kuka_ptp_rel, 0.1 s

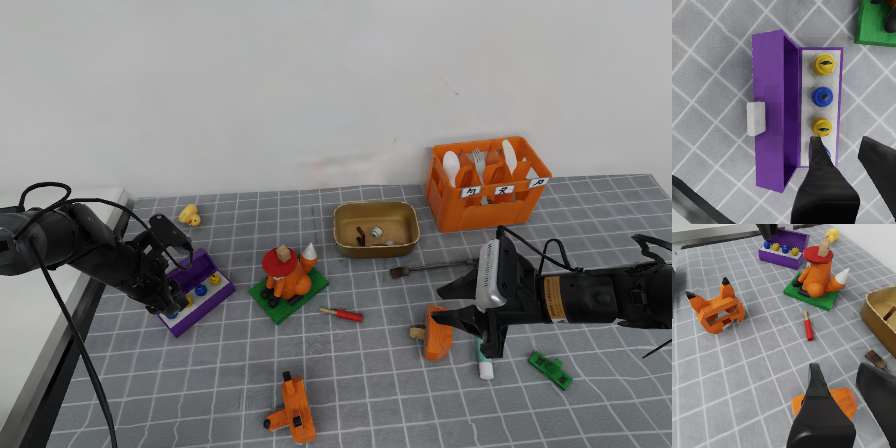R joints 13 93 -32 -87 -45 39, 270 -93 139, 25 78 -58, 95 -31 0, 30. L joints 15 103 -54 -21 39 70, 332 322 78, 17 -18 -97, -70 -71 1, 32. Camera 11 42 616, 66 2 -75, -1 -100 -3

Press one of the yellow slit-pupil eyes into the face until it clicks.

R: GRIP(30.3)
L: PTP_REL {A1 0.00, A2 0.08, A3 -0.02, A4 -0.02, A5 -0.04, A6 0.02}
L: GRIP(32.5)
